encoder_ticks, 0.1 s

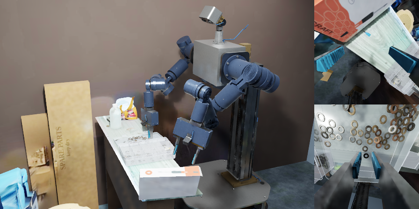R joints 149 -109 22 58 50 -89 -116, 393 -34 26, 1 15 -99, 7 -99 -15, 21. L joints -117 -120 84 -127 39 128 -13, 390 426 132, 30 -1 -95, 62 -75 20, 92. Camera 952 1616 860, -32 -88 -34, -94 34 0
3738,803,2293,2703,2620,1031,731,21,712,686,3004,602,2492,3505,1895,92

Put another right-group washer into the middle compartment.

3737,802,2291,2699,2621,1034,731,21,717,682,3007,599,2494,3504,1895,92
